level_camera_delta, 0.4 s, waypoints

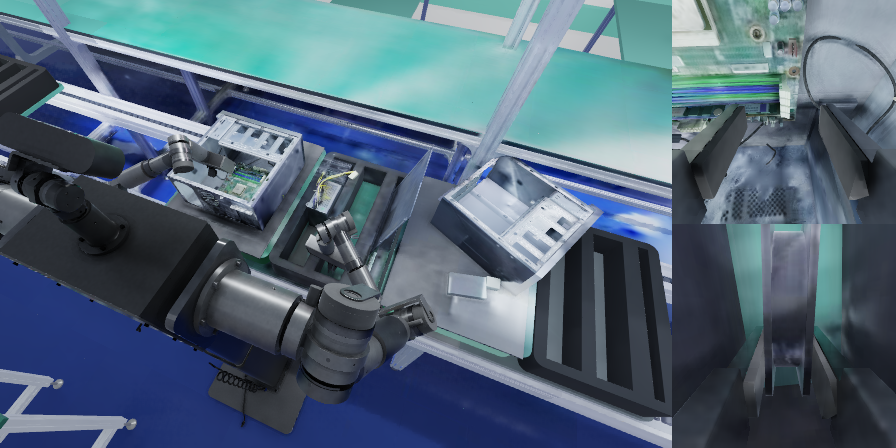R -13 1060 493, 8 98 16, 88 0 -47, 20. L -434 940 844, 13 89 44, -93 -4 36, 41. Camera 1130, 0 85 53, 100 0 0

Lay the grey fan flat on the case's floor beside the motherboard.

R499471493500500500491 L514423480495496498504
